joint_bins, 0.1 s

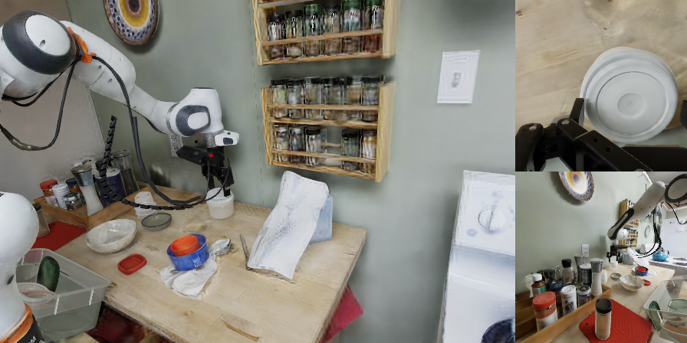R joints 36 35 -34 -102 25 130 6, 653 62 81, 1 0 -100, 29 96 0, 88. Camera -65 -592 522, 77 52 -37, 53 -84 -9

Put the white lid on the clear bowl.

130 124 125 130 126 123 129 255
